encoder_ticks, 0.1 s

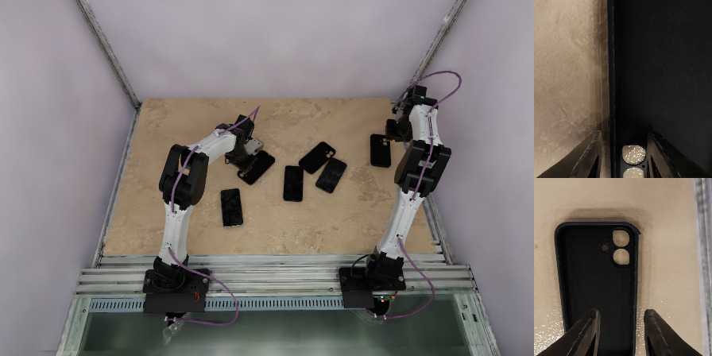R joints -18 137 126 -64 -1 -8, 501 -460 74, 23 -6 -97, -17 -98 1, 28. L joints -25 127 95 -47 5 15, 416 102 17, 13 -15 -98, -64 -77 3, 29. Camera -172 34 970, 49 -1 -87, -1 -100 1
1848,3611,3477,1315,2032,1961,28,1768,3493,3130,1508,2106,2219,29

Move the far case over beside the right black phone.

1837,3639,3551,1220,2024,1943,28,1767,3490,3106,1609,2108,2223,28
